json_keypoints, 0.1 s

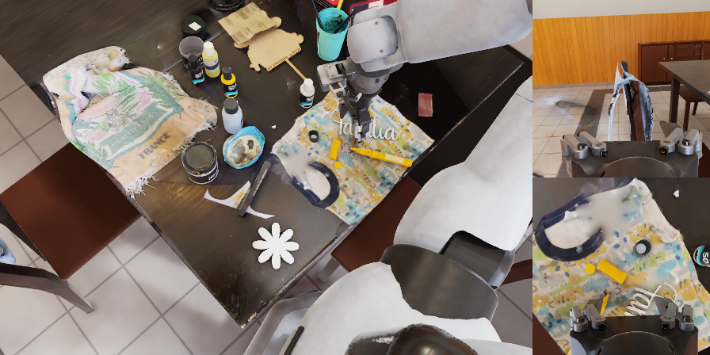R 216 -473 43, -2 1 -100, 74 -68 -2, 74. L 538 329 180, 93 -27 -25, -28 -96 0, 90. Camera 137 9 876, 20 -32 -93, -85 -52 0
{"right": {"points": [218.3, -474.5, 162.7, 181.2, -441.6, 43.7, 250.7, -505.3, 41.8]}, "left": {"points": [426.9, 361.6, 210.1, 523.1, 276.4, 179.8, 553.9, 381.8, 180.3]}}

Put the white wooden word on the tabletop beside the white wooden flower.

{"right": {"points": [193.3, -509.8, 162.6, 166.8, -470.6, 42.8, 219.2, -548.3, 42.5]}}
